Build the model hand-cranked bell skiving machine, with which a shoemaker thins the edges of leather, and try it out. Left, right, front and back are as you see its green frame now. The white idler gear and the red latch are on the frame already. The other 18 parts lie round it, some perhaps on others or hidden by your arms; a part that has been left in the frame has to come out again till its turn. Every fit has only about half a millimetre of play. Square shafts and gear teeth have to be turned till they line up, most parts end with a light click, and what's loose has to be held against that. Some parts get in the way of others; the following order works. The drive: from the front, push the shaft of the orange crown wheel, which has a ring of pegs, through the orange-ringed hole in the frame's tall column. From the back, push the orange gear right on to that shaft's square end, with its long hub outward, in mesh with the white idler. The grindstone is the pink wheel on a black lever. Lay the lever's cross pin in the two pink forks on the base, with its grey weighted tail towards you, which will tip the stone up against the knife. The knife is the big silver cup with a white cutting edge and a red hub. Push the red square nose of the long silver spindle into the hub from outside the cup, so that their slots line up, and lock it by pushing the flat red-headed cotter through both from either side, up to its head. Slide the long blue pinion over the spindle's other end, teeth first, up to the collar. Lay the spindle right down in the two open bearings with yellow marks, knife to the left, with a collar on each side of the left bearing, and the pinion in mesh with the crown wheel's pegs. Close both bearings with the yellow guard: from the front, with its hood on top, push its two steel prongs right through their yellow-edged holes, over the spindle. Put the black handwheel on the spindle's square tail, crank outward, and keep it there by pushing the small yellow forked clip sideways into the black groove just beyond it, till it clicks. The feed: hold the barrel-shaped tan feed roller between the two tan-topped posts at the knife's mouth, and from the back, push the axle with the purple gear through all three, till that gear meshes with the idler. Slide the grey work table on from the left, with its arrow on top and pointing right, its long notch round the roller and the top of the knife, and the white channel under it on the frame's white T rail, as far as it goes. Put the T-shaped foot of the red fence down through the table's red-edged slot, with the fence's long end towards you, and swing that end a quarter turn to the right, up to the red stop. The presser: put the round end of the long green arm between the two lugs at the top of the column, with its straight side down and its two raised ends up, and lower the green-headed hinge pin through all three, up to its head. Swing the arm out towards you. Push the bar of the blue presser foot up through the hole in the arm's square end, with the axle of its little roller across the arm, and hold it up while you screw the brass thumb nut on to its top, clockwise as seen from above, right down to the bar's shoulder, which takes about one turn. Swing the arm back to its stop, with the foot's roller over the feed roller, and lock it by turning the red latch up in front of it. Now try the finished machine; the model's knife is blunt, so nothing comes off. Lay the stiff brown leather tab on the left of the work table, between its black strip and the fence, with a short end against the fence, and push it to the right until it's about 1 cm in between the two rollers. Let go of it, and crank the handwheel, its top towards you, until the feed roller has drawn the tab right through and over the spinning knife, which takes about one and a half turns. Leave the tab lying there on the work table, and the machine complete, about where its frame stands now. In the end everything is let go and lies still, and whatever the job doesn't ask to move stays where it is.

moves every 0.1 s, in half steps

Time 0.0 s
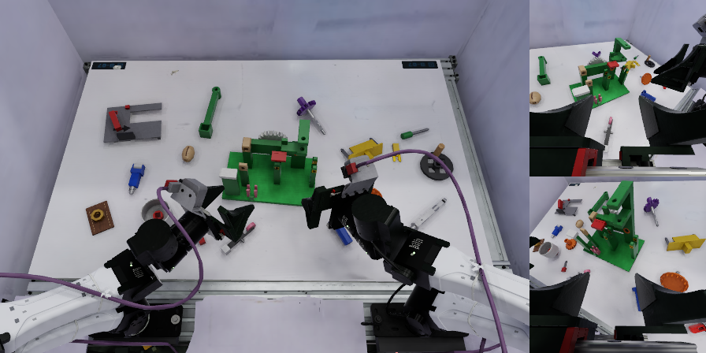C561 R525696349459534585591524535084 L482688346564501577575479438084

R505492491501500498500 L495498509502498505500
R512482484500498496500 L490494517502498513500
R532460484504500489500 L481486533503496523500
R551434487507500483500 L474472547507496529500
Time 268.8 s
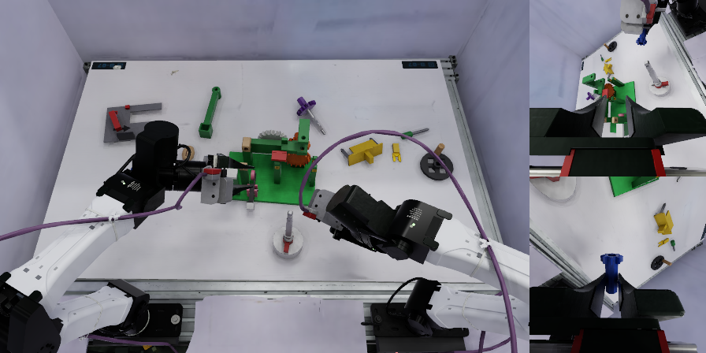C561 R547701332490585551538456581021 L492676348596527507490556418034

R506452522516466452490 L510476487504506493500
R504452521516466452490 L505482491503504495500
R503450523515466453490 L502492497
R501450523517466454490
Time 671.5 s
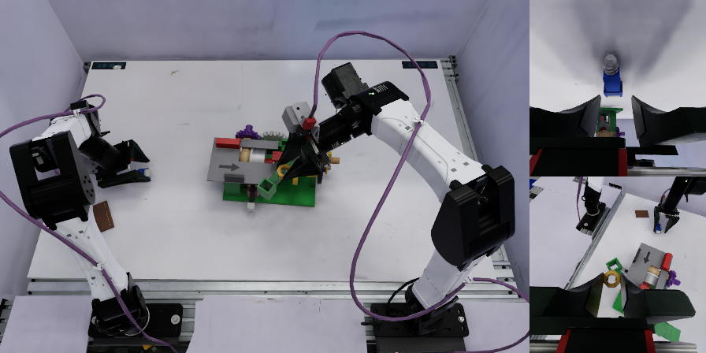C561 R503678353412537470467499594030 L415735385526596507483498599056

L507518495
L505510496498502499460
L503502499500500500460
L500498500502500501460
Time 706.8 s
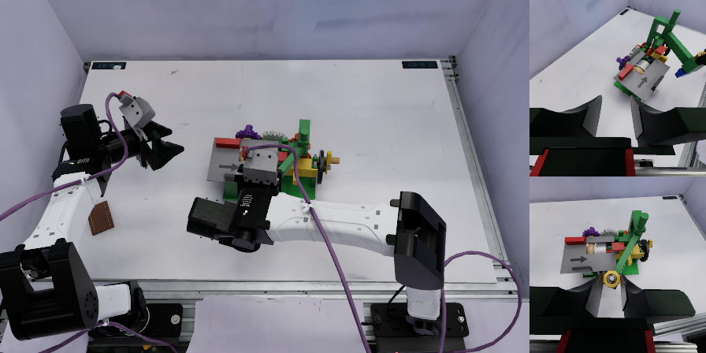C561 R496685353520533592598497479030 L448684379579526555557500418052

R504500505
R503500504
R504498505
R503498504
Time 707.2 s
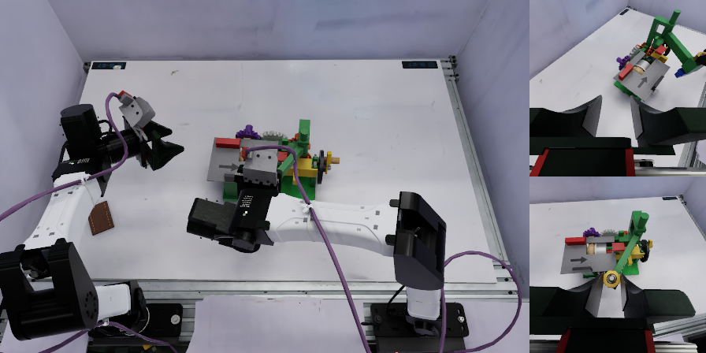C561 R496685353520533592598498479030 L448684379579526555557500418052

R505498503
R503500502
R503500502
R503500502
hold
R502500501500500500515
R502500501500500500515
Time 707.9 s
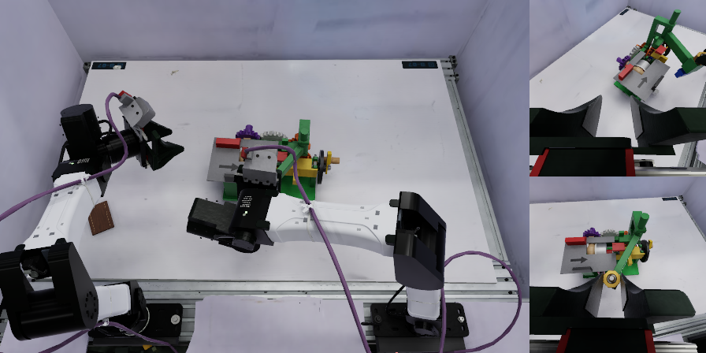C561 R496685353520532592598497480036 L448684379579526555557500418052

R501498498500500500532
R500496500500500500521
R500496500500500500514
R500496500
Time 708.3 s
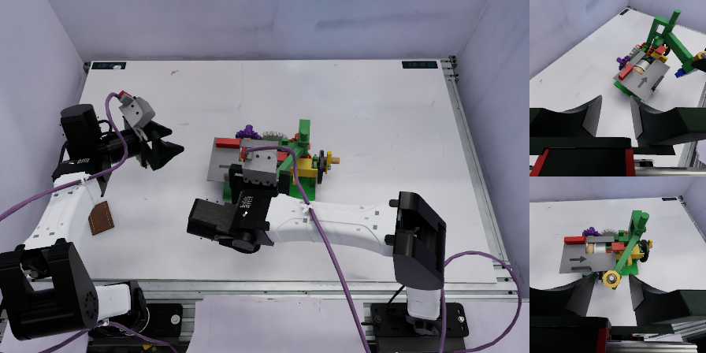C561 R496686353520532592598496480062 L448684379579526555557500418052

R500496500
R500496500
R500496500
R500494500
R498490499
R497482501
R496476503501498503500
R498480503498492503500
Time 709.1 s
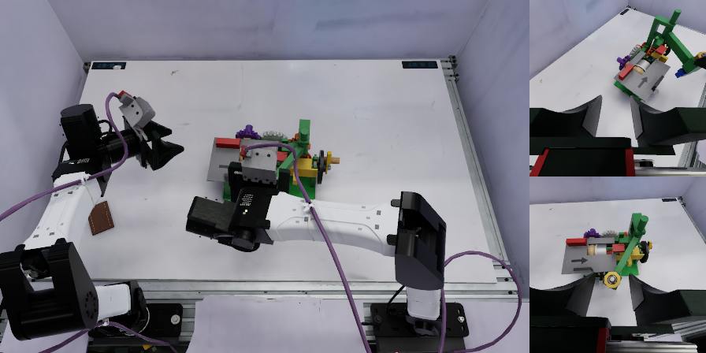C561 R496684353520532593598496480062 L448684380579527555557500418052

R500484504496486503500
R499486502494474503500
R495490502492466507500
R486496504489456508500
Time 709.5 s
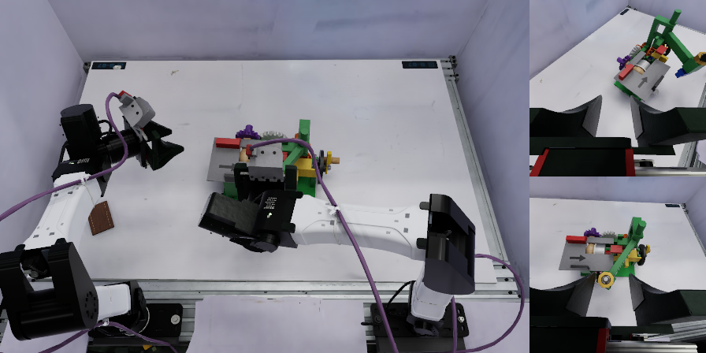C561 R499682353512533594599494490062 L448684380579527555557500418052

R474498506488450509500
R464500507489442508500
R458498506489438508500
R455496502489434508500
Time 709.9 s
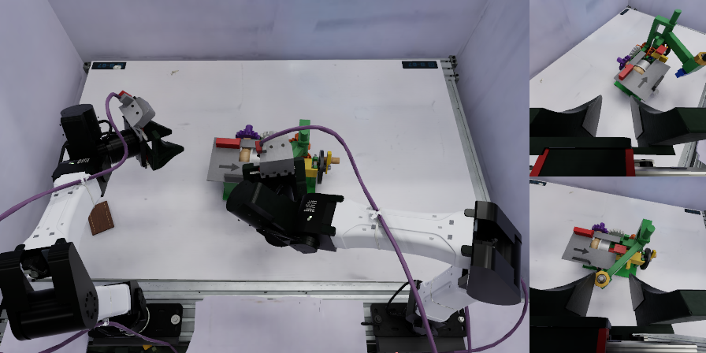C561 R500682353492539592599493511062 L448684380579527555557500418052

R454496500490432506500
R455496495490430506500
R456496493492430507500
R457494492492428507500
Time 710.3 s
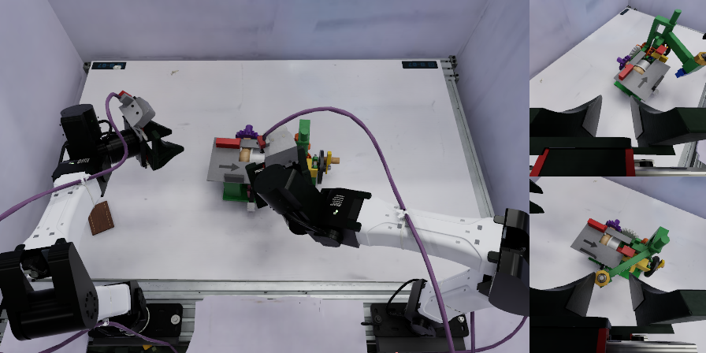C561 R499683354470545584593494536062 L448684380579527555557500418052

R456494489493426505500
R458494485493426505500
R458494481494424503500
R459494479494424503500
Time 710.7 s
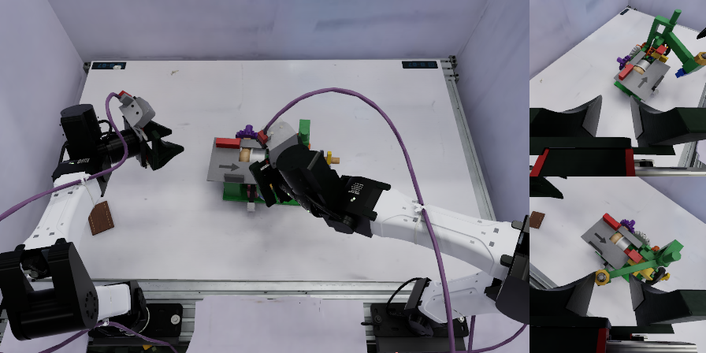C561 R498683355450550571580495560062 L448684380579527555557500418052

R461494476495424504500
R462492474495424502500
R466492471495422502500
R468492471494422499500
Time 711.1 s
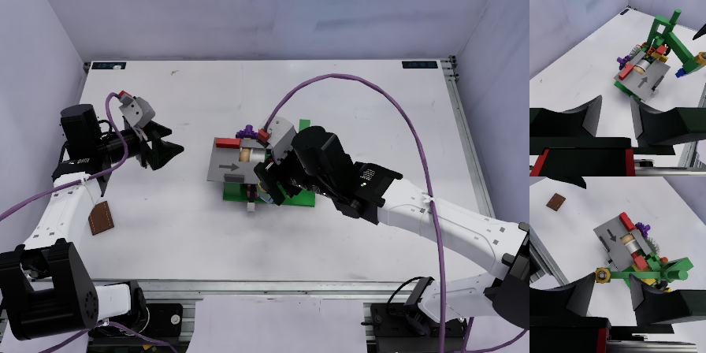C561 R498683355435554553561496579062 L448684380579527555557500418052

R467492472496422500500
R465492473496424500500
R466492471496422500500
R470492472496424500500
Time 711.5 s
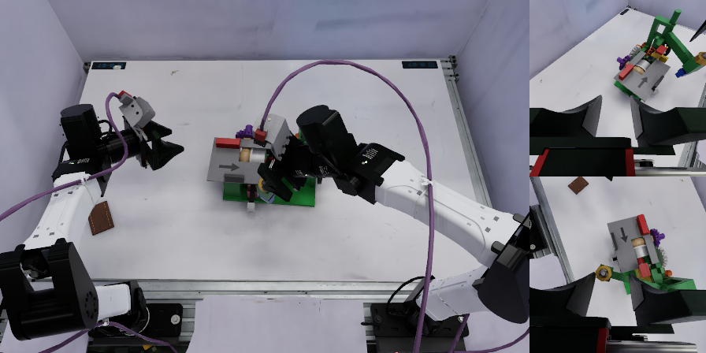C561 R497683354426559532537496593062 L448684380579527555557500418052

R474492472496424500500
R477492471497424501500
R478492469497424501500
R481494469495424502500
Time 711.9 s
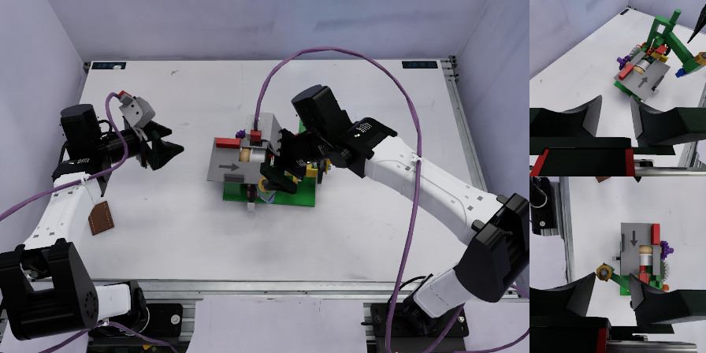C561 R495683354423563510509496600062 L448684380579527555557500418052

R486494467495426502500
R489496466495426502500
R493496464492428502500
R493496464492428502500
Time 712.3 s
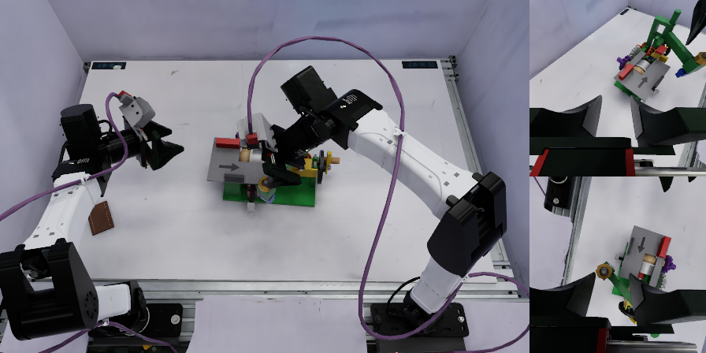C561 R495682354428568488480495598062 L448684380579527555557500418052

R494496462489430503500
R496500461489438503500
R497504460488444505500
R496508461486460508500
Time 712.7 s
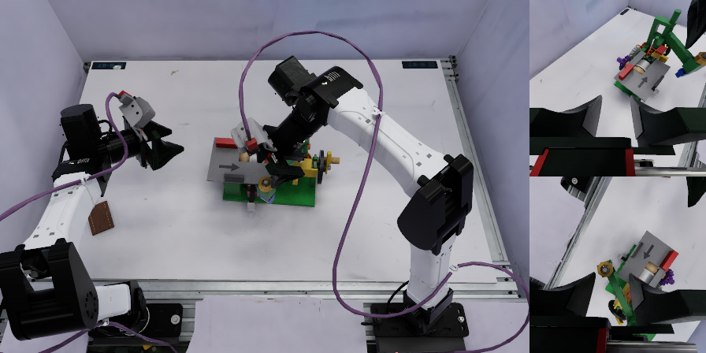C561 R495683354437572471455496589062 L448684380579527555557500418052

R494508467484472512500
R489506471485484515500
R483504477487490515500
R481506480485494515500
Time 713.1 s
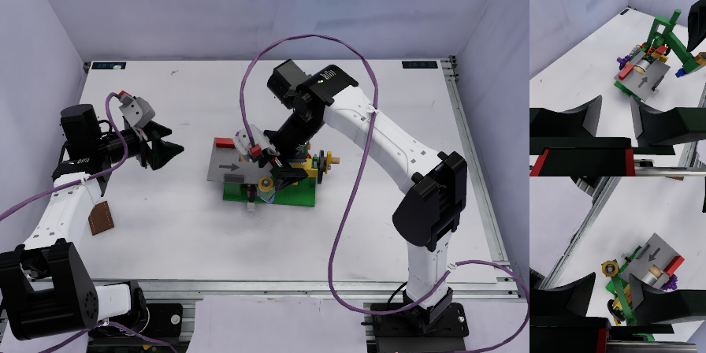C561 R496685352441573466448497586062 L448684380579527555557500418052

R481506480485494515500
R479500484487494515500
R479498484486494517500
R479498484486496517500
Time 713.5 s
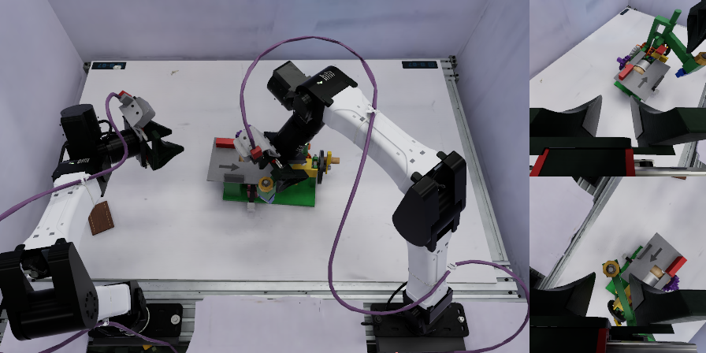C561 R496686351441573466447497585062 L448684380579527555557500418052

R479498484486496517500
R480498487487498515500
R482492492490498513500
R484490496493498512500
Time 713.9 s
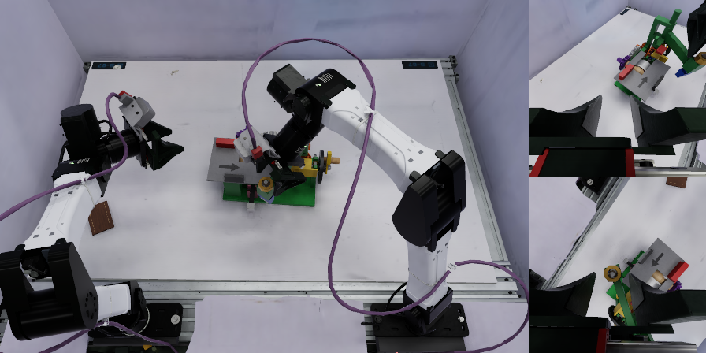C561 R495686350438569462447499585062 L448684380579527555557500418052

R490494497495500509500
R494496499
hold
hold
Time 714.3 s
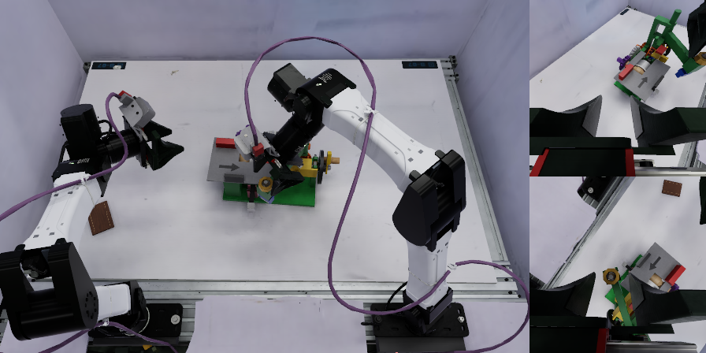C561 R494685350436566461446498584062 L448684380579527555557500418052

hold
hold
R503504499
hold
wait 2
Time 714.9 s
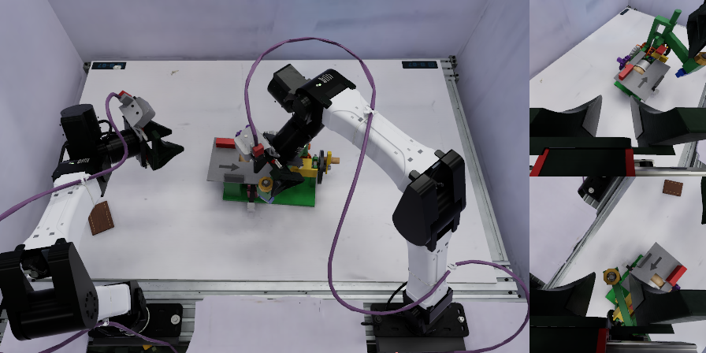C561 R494685349436566460446498584062 L448684380579527555557500418052

hold
R501500498504496497500
R500498496505490496500
R500498496505490496460
R500498496505492496460
R503498499505496496460
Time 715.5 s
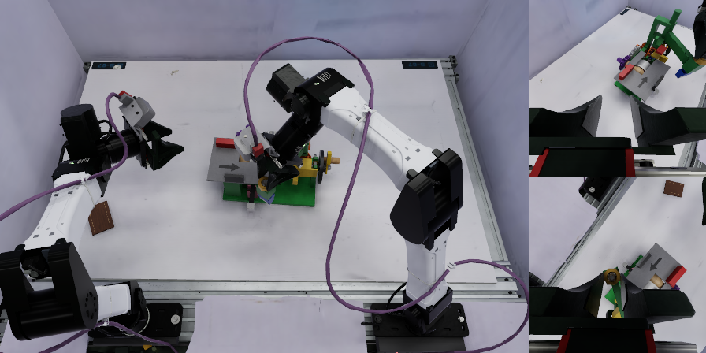C561 R494686350437566460445498584030 L448684380579527555557500418052

R503498499504496497471
R503498499504496497471
R504498497504496497471
R503498499504498497490
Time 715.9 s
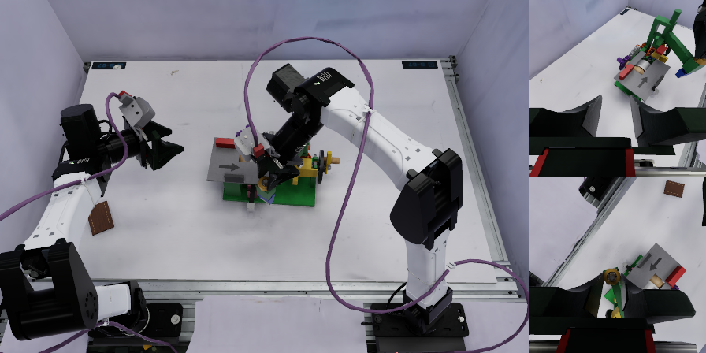C561 R494686350437566460444498583030 L448684380579527555557500418052

hold
hold
hold
hold
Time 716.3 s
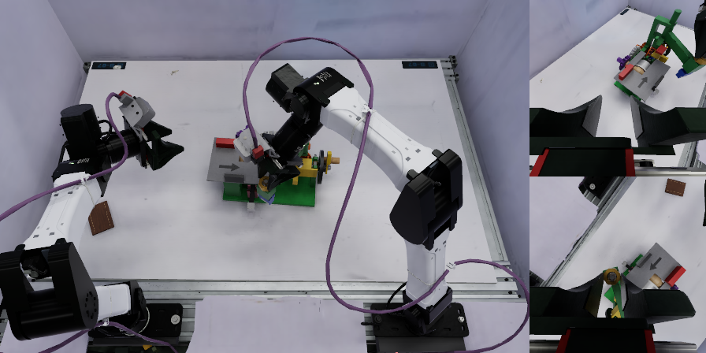C561 R494686350438567460444497583030 L448684380579527555557500418052

R500498504499512502490
R502498508496524503490
R503500504496536503490
R502500501496544503490
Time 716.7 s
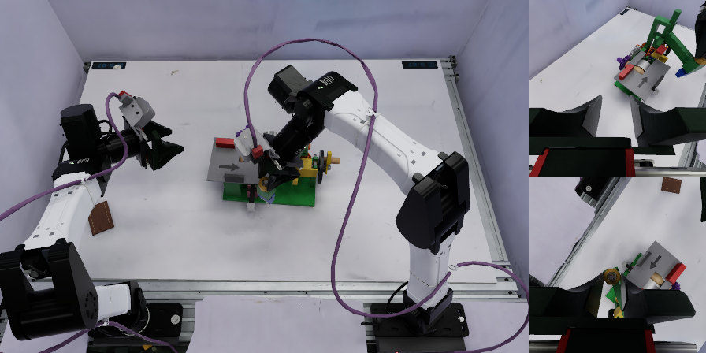C561 R494686349434567464450497587030 L448684380579527555557500418052

R499498502496550503490
R501498507497554501490
R500498509497556501490
R500500509497558501490
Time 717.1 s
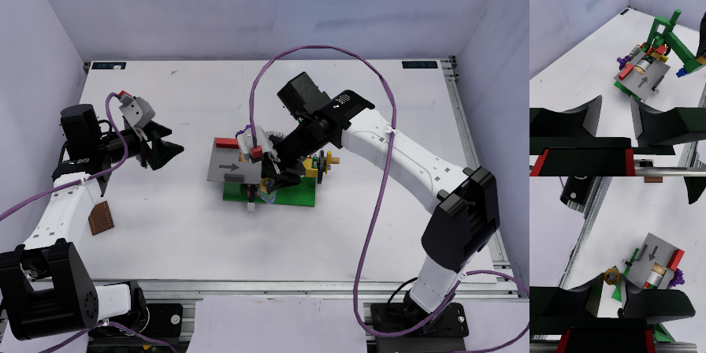C561 R494686349428566479469496595030 L448684380579527555557500418052

R500500509497558501490
R500500509496558503490
R500500509496558503490
R501500510495558504490
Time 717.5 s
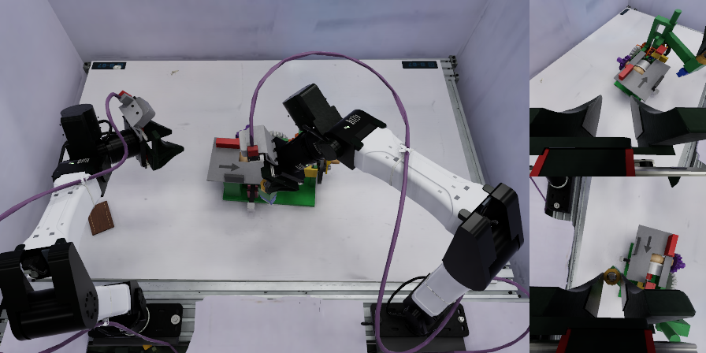C561 R494686350425566497492496600030 L448684380579527555557500418052

R501500510495560504490
R502500508495560504490
R502500508495560504490
R505500507494560506490
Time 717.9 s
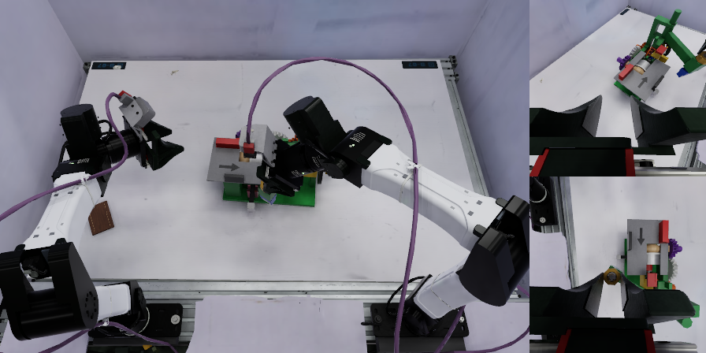C561 R495685350427566515516495599030 L448684380579527555557500418052

R505500507496558507490
R506500506496558507490
R508500507498560508490
R508500507498560508490
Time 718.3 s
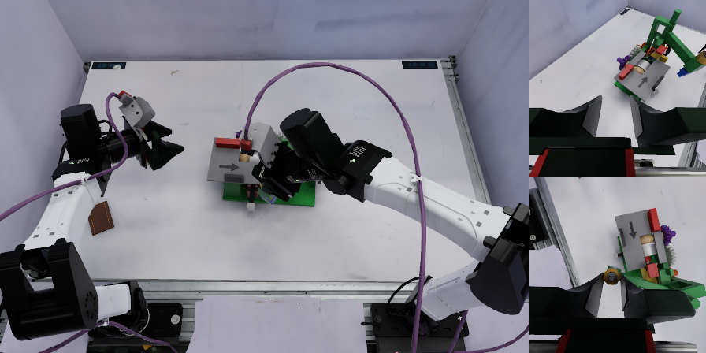C561 R495685351432566532538495592030 L448684380579527555557500418052

R510500506497560510490
R510500506497560510490
R510500506497560510490
R511500504499560511490
